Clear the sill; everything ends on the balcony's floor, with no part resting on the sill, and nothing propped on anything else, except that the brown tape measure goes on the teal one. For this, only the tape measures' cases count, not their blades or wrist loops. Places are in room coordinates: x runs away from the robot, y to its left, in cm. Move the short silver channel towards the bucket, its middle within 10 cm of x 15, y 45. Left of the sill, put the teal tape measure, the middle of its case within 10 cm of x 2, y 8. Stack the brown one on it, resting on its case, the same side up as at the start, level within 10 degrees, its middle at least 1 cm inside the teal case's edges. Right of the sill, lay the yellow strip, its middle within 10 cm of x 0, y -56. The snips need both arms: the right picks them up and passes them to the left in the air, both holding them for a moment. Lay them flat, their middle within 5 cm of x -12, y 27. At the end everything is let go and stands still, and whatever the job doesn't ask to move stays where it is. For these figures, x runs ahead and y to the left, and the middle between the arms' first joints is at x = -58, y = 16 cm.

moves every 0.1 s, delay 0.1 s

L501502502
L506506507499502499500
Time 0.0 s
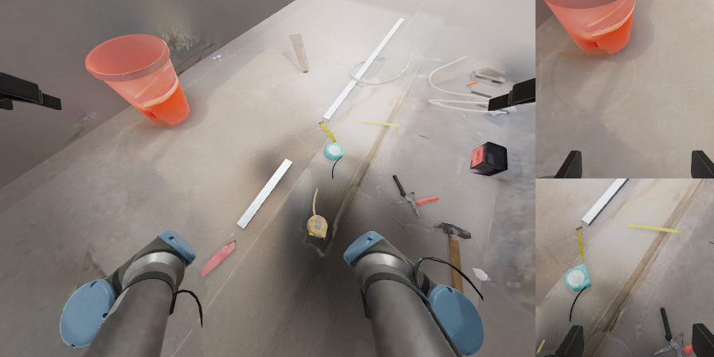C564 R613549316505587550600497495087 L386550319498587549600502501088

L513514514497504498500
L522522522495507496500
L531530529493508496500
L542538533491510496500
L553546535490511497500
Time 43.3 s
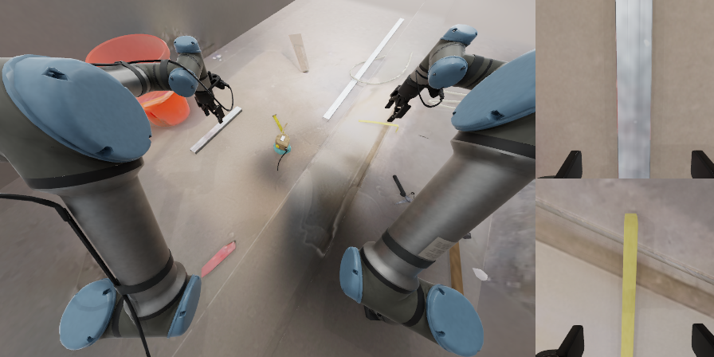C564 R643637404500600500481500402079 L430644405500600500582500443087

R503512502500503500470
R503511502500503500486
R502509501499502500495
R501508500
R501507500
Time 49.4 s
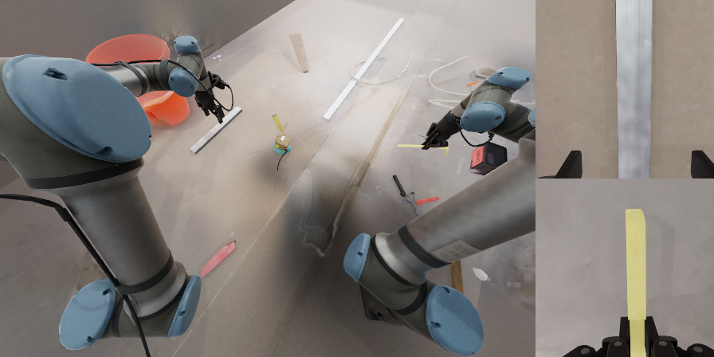C564 R681646364514599497477500403014 L430644405500600500582500443087

R500508499
R500507499
R500507500
R500506500
R500506500
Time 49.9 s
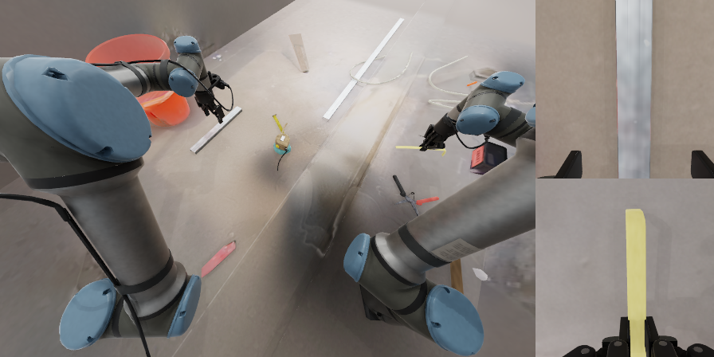C564 R681649364514599496477500403014 L430644405500600500582500443087

R500505499
R500505499
R500505499
R500505500
R500505500
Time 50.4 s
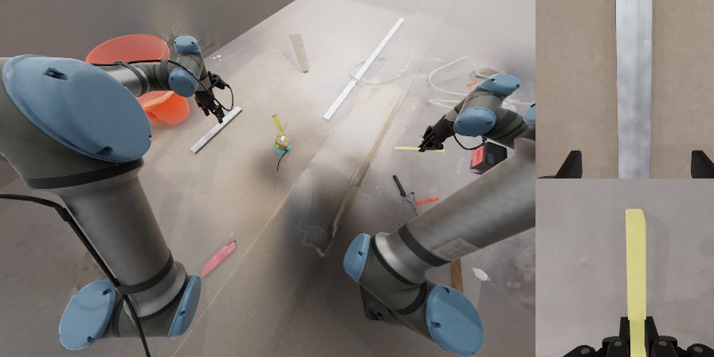C564 R681650364514599496477500403014 L430644405500600500582500443087

R500504500
R500504499
R500504499
R500504499
R500504500
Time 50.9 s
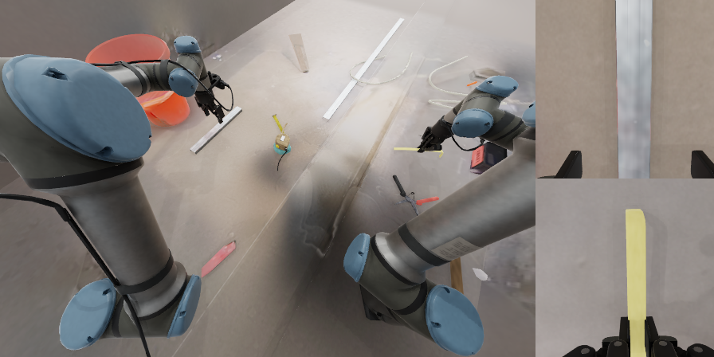C564 R681652364514599496477500403014 L430644405500600500582500443087

R500504500
R500505500
R500503499
R500502499
hold
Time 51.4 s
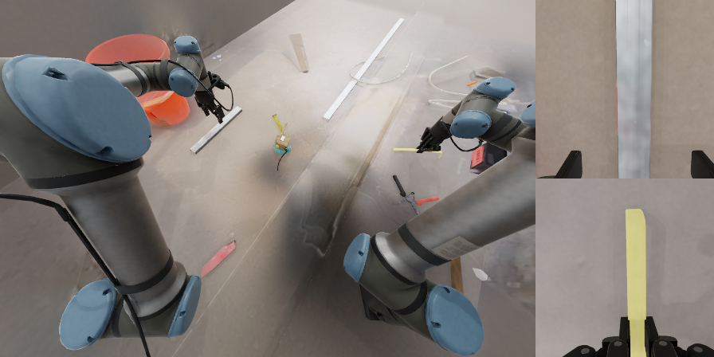C564 R681653364514599496477500403014 L430644405500600500582500443087

hold
hold
R500501500500500500536
R500500500500500500536
R500499500500500500536
R500499500500500500526
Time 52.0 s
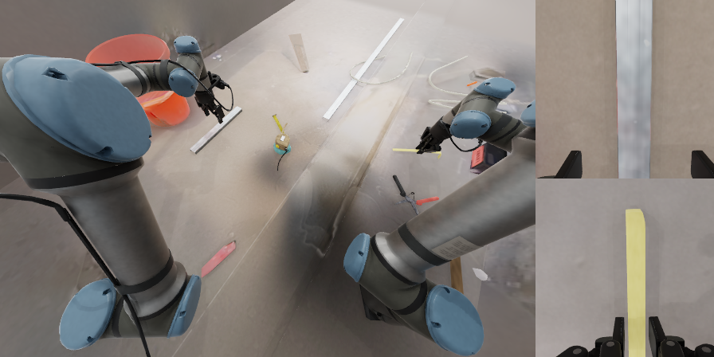C564 R681653364514599496477500403036 L430644405500600500582500443087

R500493500500500500514
R500487500
R500481500
R501481501
R501481501
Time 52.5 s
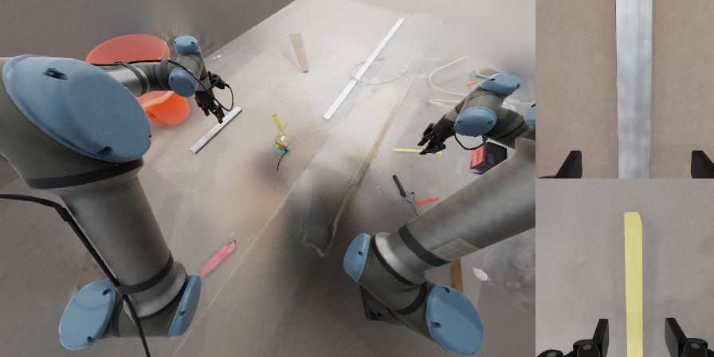C564 R680649364514599496477499403050 L430644405500600500582500443087

R501481501
R500483500
R500489501
R500495501
R501498501
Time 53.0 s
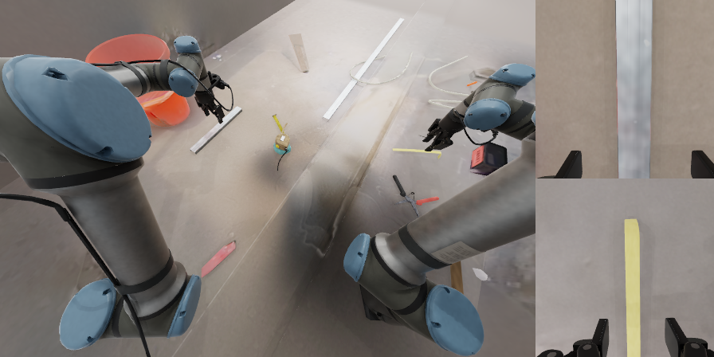C564 R680643364514599496477500403050 L430644405500600500582500443087

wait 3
R499498499500501500500
R496497494501505500500
R492496486502510501500
R487496477503516501500
R484494471503520502500
R479494466503525502500
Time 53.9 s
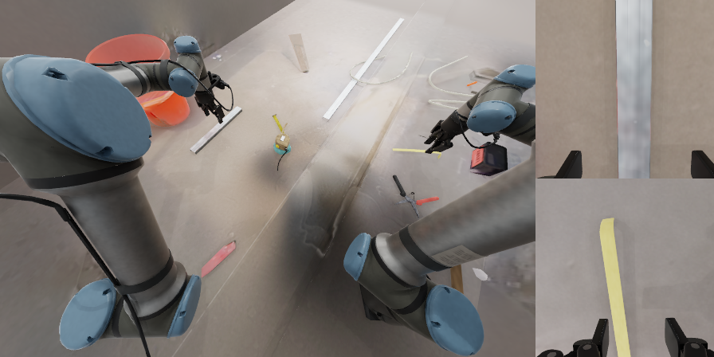C564 R677641357512599497461502408050 L430644405500600500582500443087

R476494462503528503500
R472496459504530503500
R470496457504531503500
R468498456503532503500
R467499456503532503500
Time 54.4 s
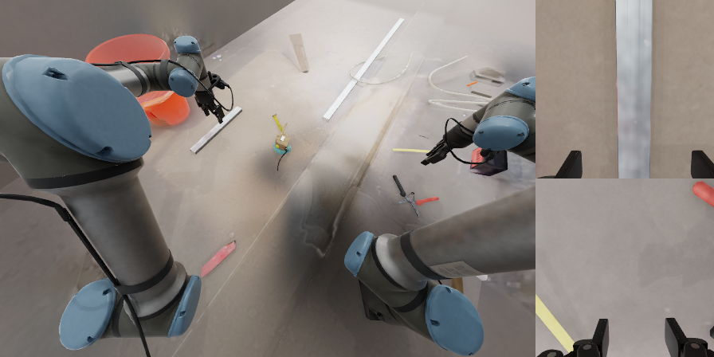C564 R666639341507600497427503432050 L430644405500600500582500443087

R467502458503531503500
R467503461503530503500
R469504465502527503500
R472504469501524502500
R476505474501520502500
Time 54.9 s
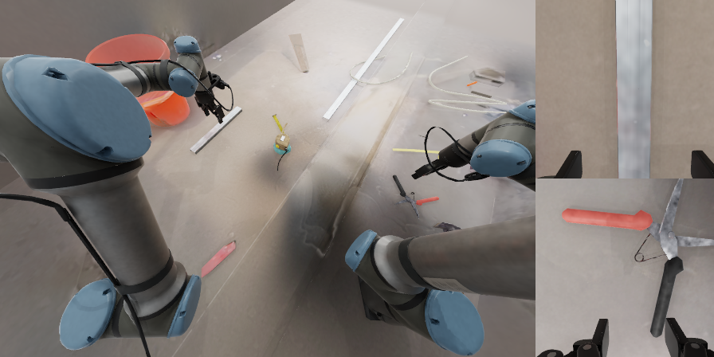C564 R651640323502600499404501472050 L430644405500600500582500443087

R482504481501515501500
R489503489501509501500
R495501495501504500500
R499501499
hold
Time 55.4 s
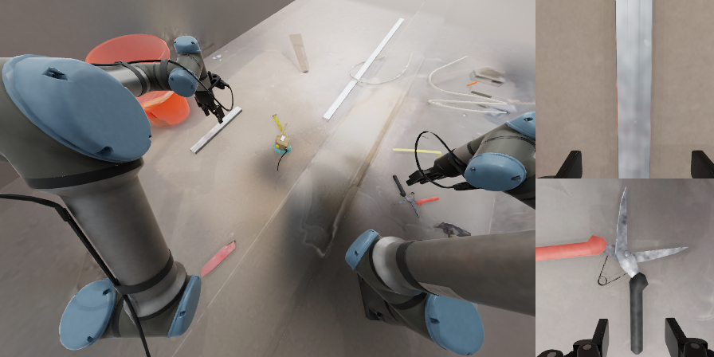C564 R645641317500600500401500489050 L430644405500600500582500443087

hold
hold
R499507500500500501488
R498513499500500501488
R498517498499500500488
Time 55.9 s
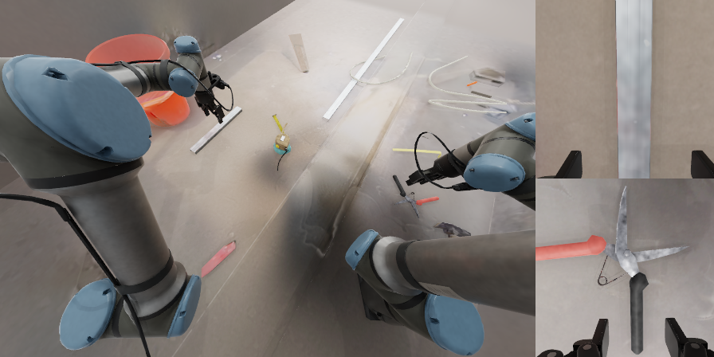C564 R645642317500600500401500489044 L430644405500600500582500443087

R498515498
R499514498
R498513498
R499512498
R499510499
